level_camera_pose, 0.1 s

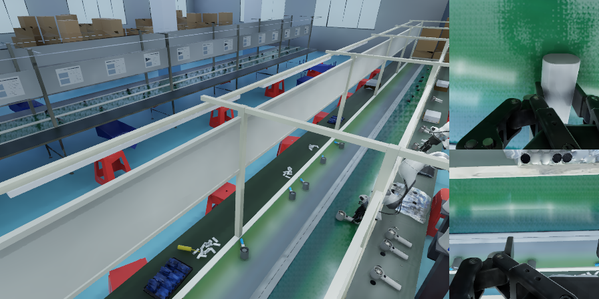R 1542 1057 1830, -36 89 27, -64 -2 -77, 88. L 949 1430 1458, -35 92 16, -42 0 -91, 35. Camera 1449, 0 49 87, 100 0 0
R885764708464589527436498423088 L737857615465592516458500409035

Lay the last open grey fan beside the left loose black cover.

L737857615464592516458500409000
